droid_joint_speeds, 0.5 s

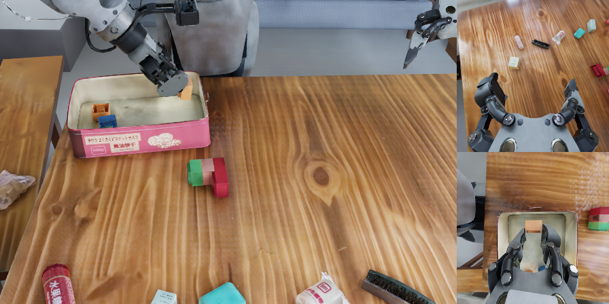R joints 14 -49 -53 -118 -31 -6 9, 238 -50 82, -6 61 -79, 100 10 0, 31. L joints 83 -84 -116 -117 62 -35 -69, 457 343 215, 78 -22 -59, -29 -96 -2, 121. Camera 992 -11 524, -78 6 -63, 6 100 1

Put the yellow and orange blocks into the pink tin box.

[-0.19, 0.00, -0.04, 0.12, -0.16, 0.04, -0.23, 0.85, 0.00, 0.00, 0.00, 0.00, 0.00, 0.00, 0.00, 0.00]
